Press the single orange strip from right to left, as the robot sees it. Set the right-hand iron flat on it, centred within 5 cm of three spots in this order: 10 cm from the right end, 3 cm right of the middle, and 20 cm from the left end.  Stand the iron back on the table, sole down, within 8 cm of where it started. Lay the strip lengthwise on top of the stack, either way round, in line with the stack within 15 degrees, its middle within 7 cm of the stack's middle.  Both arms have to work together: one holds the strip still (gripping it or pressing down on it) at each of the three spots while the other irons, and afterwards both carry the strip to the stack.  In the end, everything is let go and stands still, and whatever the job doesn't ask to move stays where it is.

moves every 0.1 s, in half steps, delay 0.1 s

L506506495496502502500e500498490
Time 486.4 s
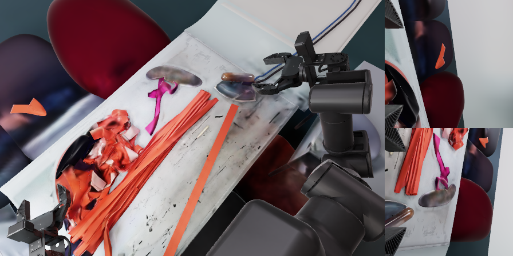C568 R552658364429559538546498589108e617669285 L372692273455527585588501547109e467682164

L529520479487506505500e500490458
L565540460473514507500e498476420
L606564448460522508500e497456390
L651582440450532508500e492434374
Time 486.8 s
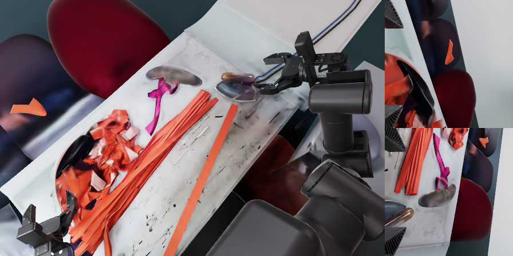C568 R552658364429559538546498589108e617669285 L380697268459537583591511540109e466678154

L700598433445544505500e486412372
L739606422445552498500e477394383
L772606404445556491500e468384404
L783590385447558485500e461384431
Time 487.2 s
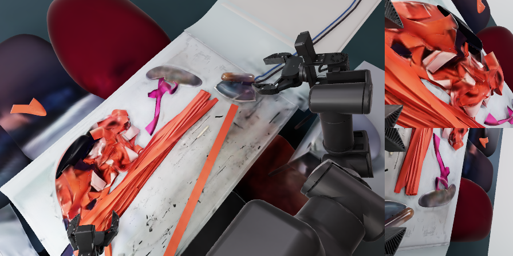C568 R552658364429559538546498589108e617669285 L421716253482566573597522504109e462661131

L775564372453556479500e455394456
L740536374462550481500e457410477
L687516392471538482500e464434492
L613502431483522486500e477462498
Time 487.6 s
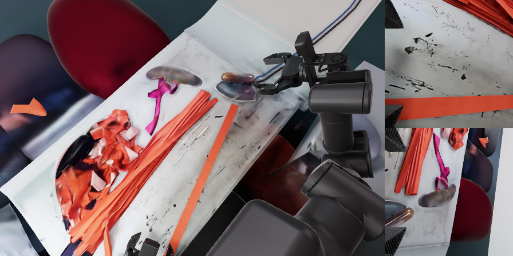C568 R552658364429559538546498589108e617669285 L471727229515585551593505464109e454641122

L545498471495508494500e491484499
L510500493
hold
hold
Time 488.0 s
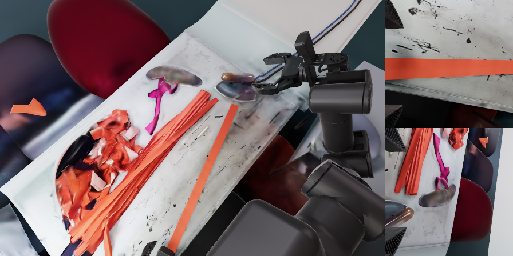C568 R552658364429559538546498589108e617669285 L481727223522587545591499458109e452637122

hold
L503500500500500500460
L507500497500500500460
L510500497500500500460
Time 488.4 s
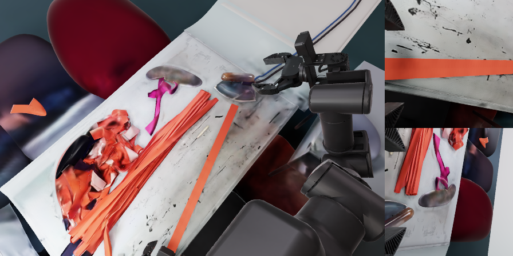C568 R552658364429559538546498589108e617669285 L481727223521586545591500458096e452637122

L511500495500498500473
L505502496500498500489
L504504498
L501506498e490498507
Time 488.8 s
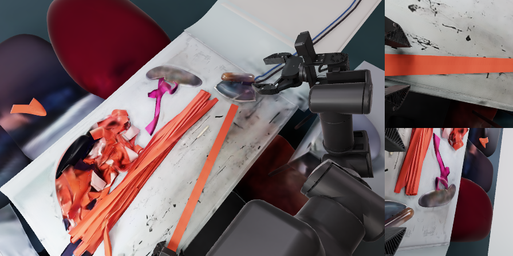C568 R552658364429559538546498589108e617669285 L483727222521586546591500458062e452637121

L500506500e487498508
L498506499
L499506502
L499506502
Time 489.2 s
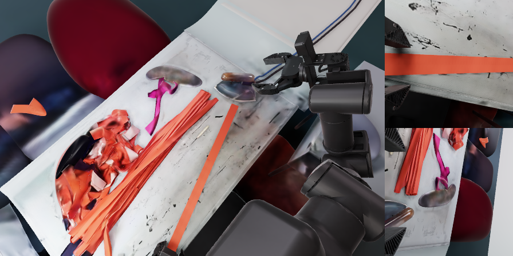C568 R552658364429559538546498589108e617669285 L483728222521586546591500458061e451636122

L499506502
L500506500
L500506500
L500500500
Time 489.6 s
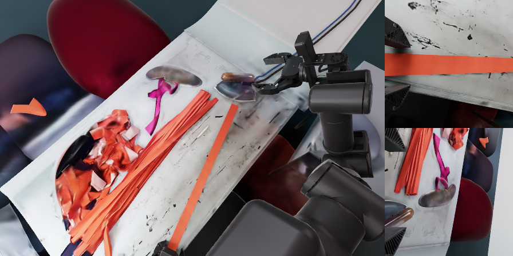C568 R552658364429559538546498589108e617669285 L483729223521586546591500458061e451637122

L500500500
hold
hold
L500498500500500500493
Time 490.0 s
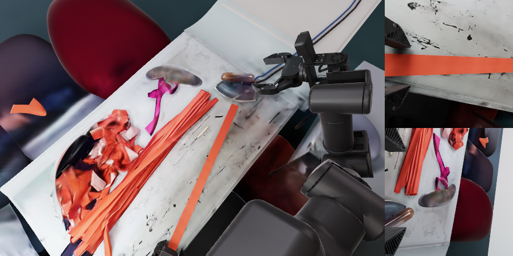C568 R552658364429559538546498589108e617669285 L483729223521586546591500458061e451637122

L500496500500500500493
L501496498500500500483
L500496500500500500486
L500498500500500500472
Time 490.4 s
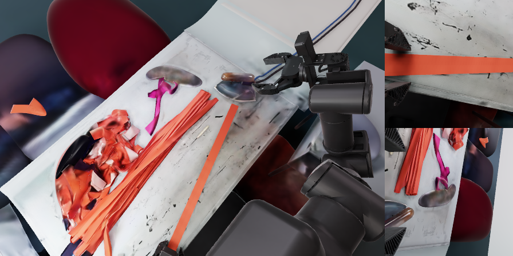C568 R552658364429559538546498589108e617669285 L483728223521586546591500458049e451637122

L497500500500500500478e493492503
L497500500500500500485e493492503
L497502498500500500488
L497502498500500500488
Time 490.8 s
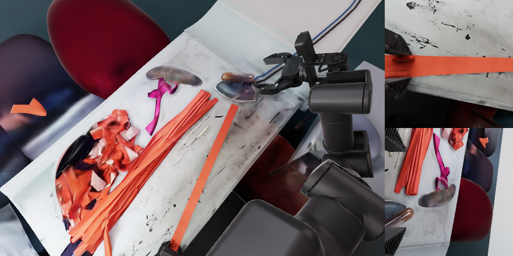C568 R552658364429559538546498589108e617669285 L483728223522586546591500458036e450636123

L498502499499500502488
hold
hold
hold
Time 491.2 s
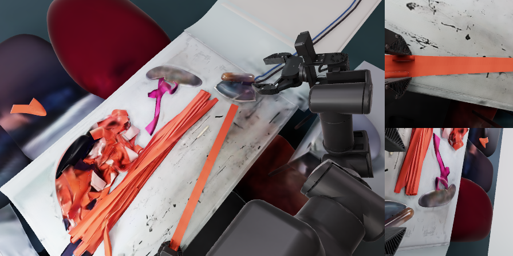C568 R552658364429559538546498589108e617669285 L483728223521586546591500458036e450637123

hold
R499504504e502498501
R500514514501496496500e504496505
R502530531501492488500e505490511
R500548544500488483500e507484517
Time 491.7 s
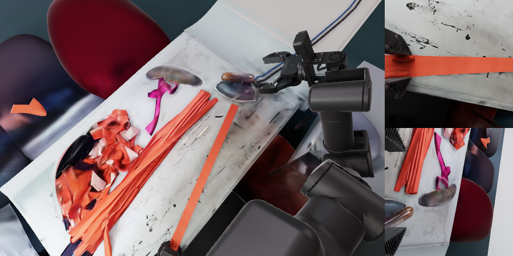C568 R552660366429560537544497590108e618669285 L483728223521586546591500458036e450637123

R502560553499486480500e509480521
R501570557501482478500e511478523
R504578560501480478500e511476523
R508586557501482481500e511474523
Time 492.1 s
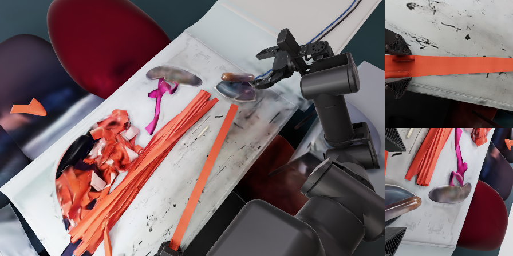C568 R552672377435570530532489594108e620665289 L483728223521586546591500458036e450637123

R515586552501482481500e511474523
R520588544501482481500e509474521
R524582539502486484500e509474521
R527572531499488487500e507476517
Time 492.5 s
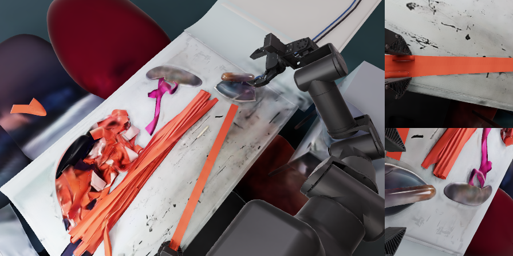C568 R555689387440577523517484597108e622660294 L483728223521586546591500458036e450637123

R527560524500490490500e506480516
R522544518500492493500e504486512
R515526510499496494500e501490508
R507510505e500496503
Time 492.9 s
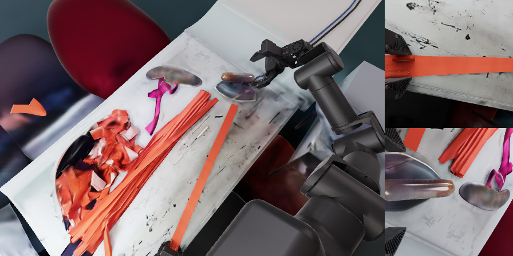C568 R559700392444581520509483598108e623656296 L483728223521586546591500458036e450637123

hold
hold
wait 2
R492510497502498501500
R486520495
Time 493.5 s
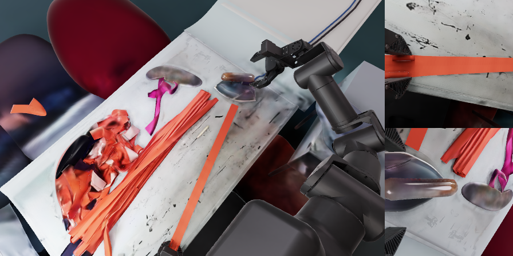C568 R559700392444581520509482598108e623656297 L483728223521586546591500458036e450637123

R486528492498496499500
R489522495
R490522497500498500468
R487524498500498500468
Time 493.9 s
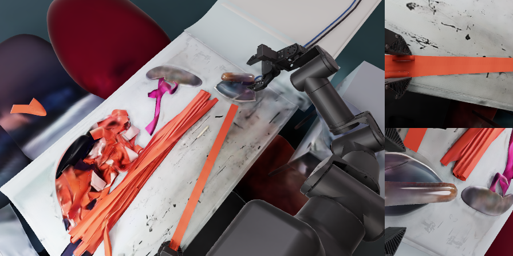C568 R557705391444581518506482598105e621657297 L483728223521586546591500458036e450637123

R483528496500498500472
R488518496500498500486
R488518499500500500481
R487522505500500500483
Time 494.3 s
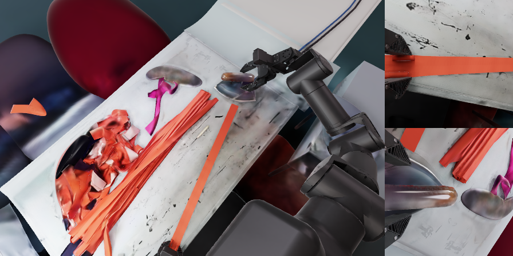C568 R554709391444581518505482598074e620659297 L483728223521586546591500458036e450637123

R486522502500500500487
R492512501500500500460
R494508501500500500460
R499504502500500500460
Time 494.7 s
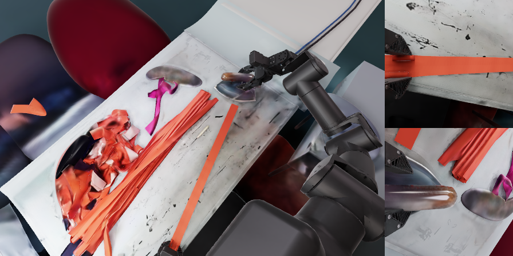C568 R552711392444581518505481598046e619659297 L483728223521586546591500458036e450637123

R499508494497500500462
R499508494497500500462
R499508494497500500462
R499508494
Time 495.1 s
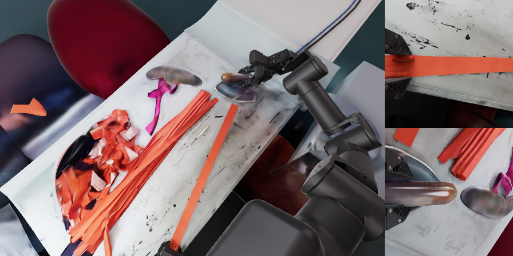C568 R552711392444581519505481598039e619659298 L483728223521586546591500458036e450637123

R499508494
R499502494
R499498494
R499484494
R499470494
R497446498
R494424505
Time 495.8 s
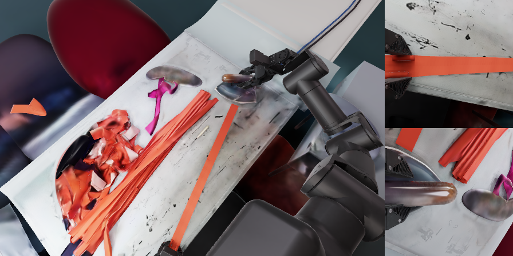C568 R553711390445582516506485599039e619659297 L483728223521586546591500458036e450637123

R484408471508486503490
R477406432508476503490
R476416407503472502490
R479418409505474503490
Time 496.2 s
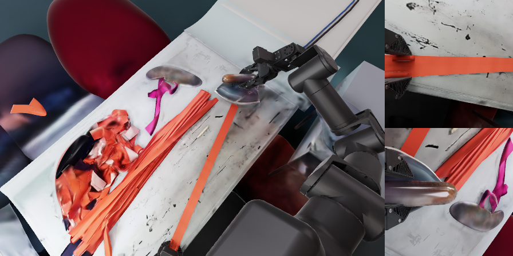C568 R551697380444582510495485599039e624656295 L483728223521586546591500458036e450637123

R488444452505484503490
R493470490505494503490
R501484508
R499480509
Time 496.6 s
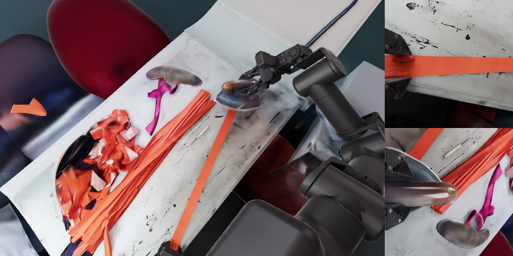C568 R549691370442582504486485598039e627656292 L483728223521586546591500458036e450637123

R499480509
R497480508
R495484507
R497490505
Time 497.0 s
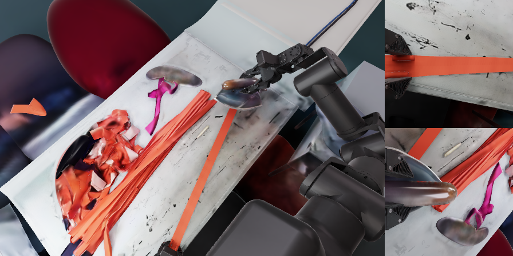C568 R549690370442581505486484598039e627656292 L483728223521586546591500458036e450637123

R498494503
R499496502
hold
hold
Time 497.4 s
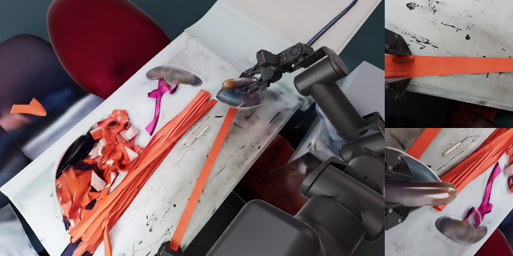C568 R549689371442581506486483598039e627656292 L483728223521586546591500458036e450637123

R497506490500498500490
R495512479500494500490
R496518470500492500490
R499522470498494499490
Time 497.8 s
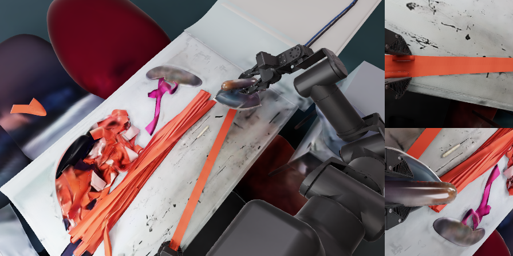C568 R548689369441581505484482597039e627656291 L483728223521586546591500458036e450637123

R498522472498494499490
R498522472498492499490
R496522470498492499490
R499520474498494499490
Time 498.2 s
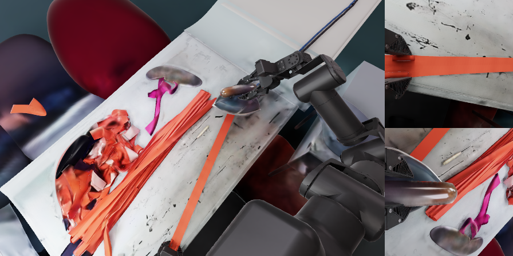C568 R547693364441581503479482596039e628658288 L483728223521586546591500458036e450637123

R498520472498494499490
R498522472498494499490
R498524469498492499490
R496524470498492499490
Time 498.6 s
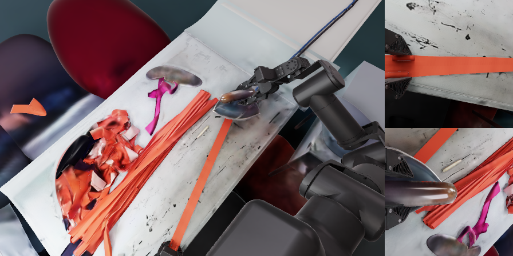C568 R546695359441581500475482595039e629659285 L483728223521586546591500458036e450637123

R496524468498494499490
R496524468498494499490
R496526465496492499490e509498487
R496522470496492499490
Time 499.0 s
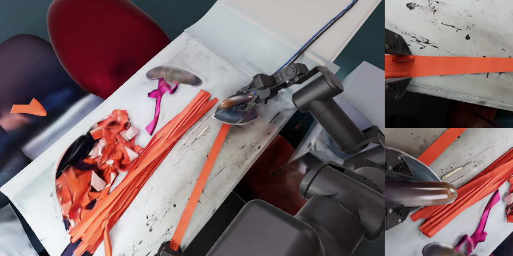C568 R545698355441581498471481594039e630660283 L483728223521586546591500458036e450637123

R496522470498492499490
R496524470498492499490
R496526465496492499490
R496524465496492499490
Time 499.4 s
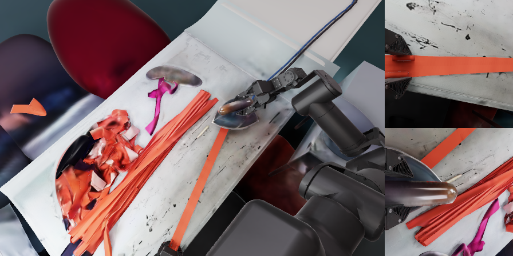C568 R545701351441581495466481592039e631659281 L483728223521586546591500458036e450637123

R496524465498492499490
R496524465498492499490
R497526463497492500490
R496522468497494500490
